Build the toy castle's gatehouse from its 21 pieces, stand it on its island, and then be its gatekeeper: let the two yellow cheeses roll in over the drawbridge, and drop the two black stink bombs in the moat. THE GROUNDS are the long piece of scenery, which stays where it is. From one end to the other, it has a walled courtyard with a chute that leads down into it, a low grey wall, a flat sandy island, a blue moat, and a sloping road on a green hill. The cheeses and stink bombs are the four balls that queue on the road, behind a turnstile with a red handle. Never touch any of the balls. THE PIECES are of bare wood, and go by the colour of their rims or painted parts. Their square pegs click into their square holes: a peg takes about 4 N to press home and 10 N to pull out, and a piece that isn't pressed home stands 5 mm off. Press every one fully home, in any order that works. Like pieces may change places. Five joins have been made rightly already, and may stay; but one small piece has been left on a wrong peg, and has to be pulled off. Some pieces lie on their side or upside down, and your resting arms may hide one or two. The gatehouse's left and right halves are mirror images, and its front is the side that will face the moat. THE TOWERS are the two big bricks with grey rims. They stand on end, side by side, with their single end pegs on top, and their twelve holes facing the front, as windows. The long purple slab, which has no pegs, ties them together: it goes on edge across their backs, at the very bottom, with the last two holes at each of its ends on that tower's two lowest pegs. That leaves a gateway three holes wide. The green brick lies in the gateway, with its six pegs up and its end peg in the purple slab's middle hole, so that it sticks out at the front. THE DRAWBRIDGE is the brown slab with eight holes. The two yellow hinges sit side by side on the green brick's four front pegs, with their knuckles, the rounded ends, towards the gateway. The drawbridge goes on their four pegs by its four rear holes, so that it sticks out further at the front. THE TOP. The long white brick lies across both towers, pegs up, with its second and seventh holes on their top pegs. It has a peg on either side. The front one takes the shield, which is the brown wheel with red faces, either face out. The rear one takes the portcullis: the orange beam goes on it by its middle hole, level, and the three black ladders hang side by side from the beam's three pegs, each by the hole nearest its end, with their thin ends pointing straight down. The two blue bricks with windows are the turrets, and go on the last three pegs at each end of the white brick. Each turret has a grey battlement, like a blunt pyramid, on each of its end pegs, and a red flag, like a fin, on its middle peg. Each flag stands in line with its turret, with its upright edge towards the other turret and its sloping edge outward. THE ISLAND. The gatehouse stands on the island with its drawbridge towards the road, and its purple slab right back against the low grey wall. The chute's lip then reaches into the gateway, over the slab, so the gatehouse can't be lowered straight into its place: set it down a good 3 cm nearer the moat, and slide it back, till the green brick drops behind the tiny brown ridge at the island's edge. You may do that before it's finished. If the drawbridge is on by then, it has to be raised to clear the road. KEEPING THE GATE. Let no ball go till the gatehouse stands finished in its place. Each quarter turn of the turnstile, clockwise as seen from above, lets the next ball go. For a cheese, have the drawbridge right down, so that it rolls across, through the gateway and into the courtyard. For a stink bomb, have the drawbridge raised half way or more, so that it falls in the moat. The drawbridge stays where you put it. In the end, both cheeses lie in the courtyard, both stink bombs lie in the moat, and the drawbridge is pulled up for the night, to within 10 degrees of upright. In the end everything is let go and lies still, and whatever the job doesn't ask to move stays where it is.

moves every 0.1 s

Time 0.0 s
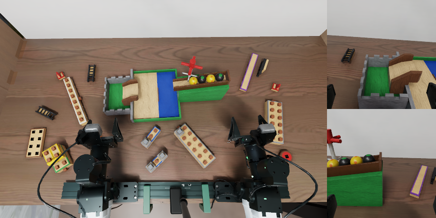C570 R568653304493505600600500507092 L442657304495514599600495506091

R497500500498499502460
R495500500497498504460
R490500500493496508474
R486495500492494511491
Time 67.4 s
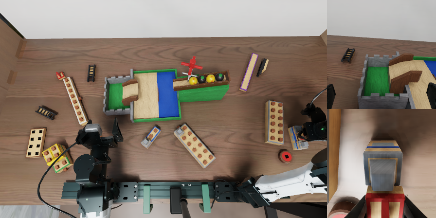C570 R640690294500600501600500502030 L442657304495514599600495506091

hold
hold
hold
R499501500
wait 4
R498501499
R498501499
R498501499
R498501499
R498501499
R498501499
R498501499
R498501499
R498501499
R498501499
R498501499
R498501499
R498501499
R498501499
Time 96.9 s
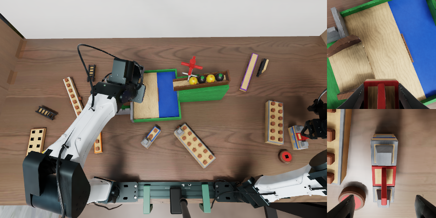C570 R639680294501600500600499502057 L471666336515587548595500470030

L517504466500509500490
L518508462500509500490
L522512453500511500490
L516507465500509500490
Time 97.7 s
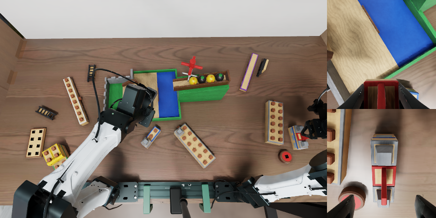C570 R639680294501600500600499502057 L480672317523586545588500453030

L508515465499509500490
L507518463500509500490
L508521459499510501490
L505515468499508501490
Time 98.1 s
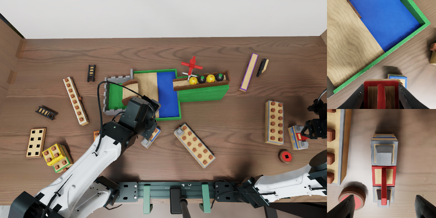C570 R639680294501600500600499502057 L483676308527586542584501446030

L503515474500506500490
L502515477500505500490
L501517475499505500490
L501515478499505501490
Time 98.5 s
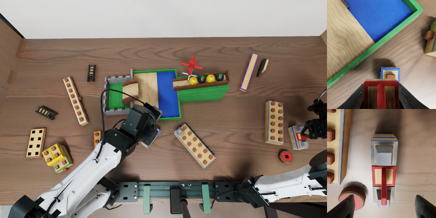C570 R639680294501600500600499502057 L484680303529586542582501442030

L501513480499504500490
L501510484499504500490
L499510486
L500511488
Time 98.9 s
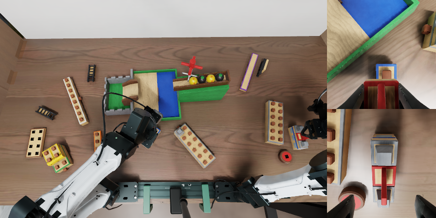C570 R639680294501600500600499502057 L484682301530586541581501441030

L499514487
L499515487
L499514486498502501490
L499512487498502501490
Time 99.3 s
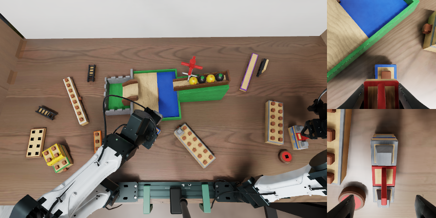C570 R639680294501600500600499502057 L484683301531585542580501441030

L498511488498502501490
L498510488498502502490
L498510488498502502490
L498510488498502501490
L498510488498501501490
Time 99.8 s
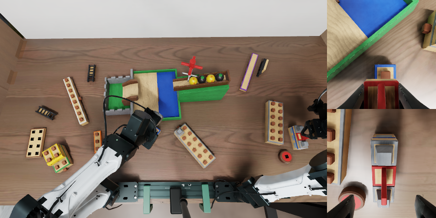C570 R639680294501600500600499502057 L484683301531585542580501440030

L498510488498501502490
L498509488498501502490
L497509489
L497509489
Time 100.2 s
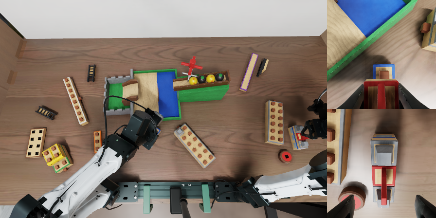C570 R639680294501600500600499502057 L485683301531585542580501440030

L497509489
L497509489
L496509490
L496509490
L497506492
L497505493
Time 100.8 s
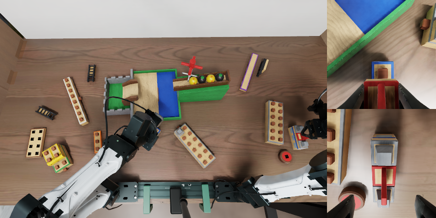C570 R639680294501600500600499502057 L485684300531586541579501439030

L497505493
L497505493
L497505493
L497505493
L498503495
L499500498
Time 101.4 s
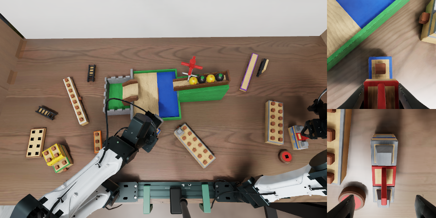C570 R639680294501600500600499502057 L484686298530586540579501439030

hold
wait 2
L499503499
L498506498
L499507498
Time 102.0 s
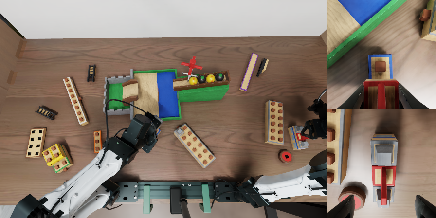C570 R639680294501600500600499502057 L484687298530587540579501439030

L499507499499500500490
L499507500
L499508499
L498507499
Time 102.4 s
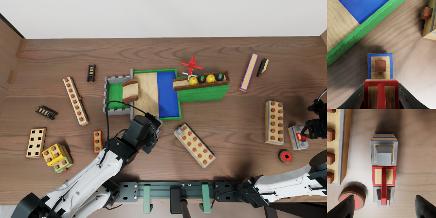C570 R639680294501600500600499502057 L484688297530586540579501439030

L498505500
L499504501
L499504501
L499503501
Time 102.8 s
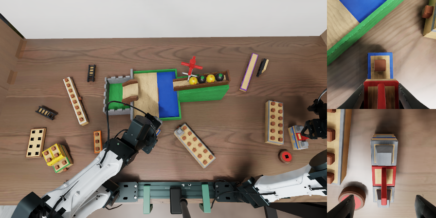C570 R639680294501600500600499502057 L484688297530587540579501439030

L498503501
L498503501
L499503500
L499503500
L499503500
L499503501
L499503501
L499503500
L499503500
L499503501
L499503501
L499503500
L499503500
L498503500
L499503500
L499503500
L499503501
L499503500
L499503500
L499503500
L499503501
L499503501
L499503501
L499502501
L499502500
L499502500
L499502501
L499502501
L499502501
L499502501
L499502501
L499502501
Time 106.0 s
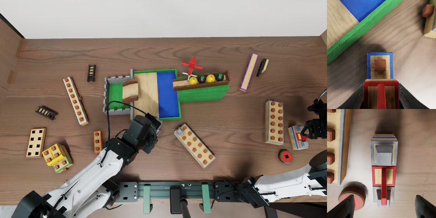C570 R639680294501600500600499502057 L484689297530587540579501439030

hold
hold
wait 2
L498501499500499500490
L497501498
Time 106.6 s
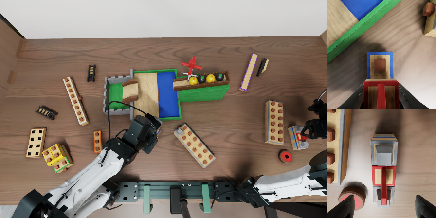C570 R639680294501600500600499502057 L483690297530587539579501439030

L497501498
L499498500
L499497501
L499497501
L499498501
L499497501
L499497501
L499497501
L499497501
L499497501
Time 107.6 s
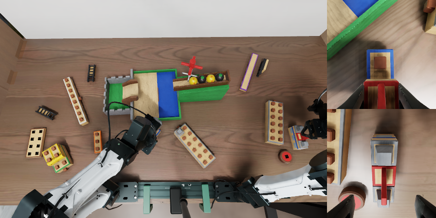C570 R639680294501600500600499502057 L483690297529587539579501439030

L499498501
hold
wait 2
L499501499
L499502499499500501490
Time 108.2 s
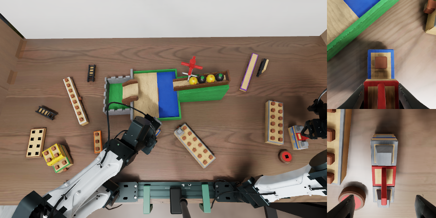C570 R639680294501600500600499502057 L483690297530587539579501439030

L499502499
L500502499
L500502499
L500502499
L500504499
L500506499
L499508498
L500507498498500501490
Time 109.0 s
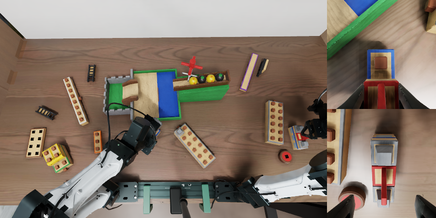C570 R639680294501600500600499502057 L483691296530587539579501439030

L500506498
L500504499
L500502500
L500502500
L500502500
L500502500
L500502500
L500502500
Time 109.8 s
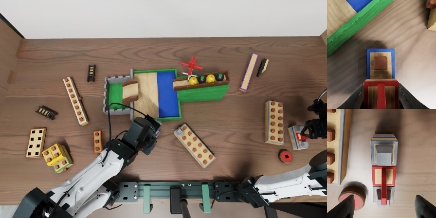C570 R639680294501600500600499502057 L483692296529588539579501439030

hold
hold
L499505498
L498508496
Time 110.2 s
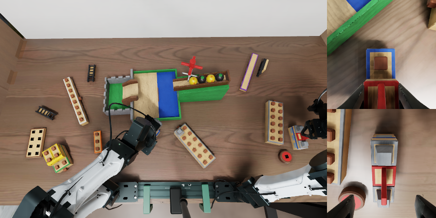C570 R639680294501600500600499502057 L483692296529588539579501439030

L495513492497500502490
L492516487495500504490
L490518486494500504490
L489519483493500505490
L490518484493500505490
L490518484493500504490
L490518484493500504490
L490518484493500504490
L493512489496500503490
L496505493498500501490
L498501496499500500490
L500498498500501499490
hold
L499500498
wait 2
L499500498
L499500498
L499500498
L499500498
L499500498
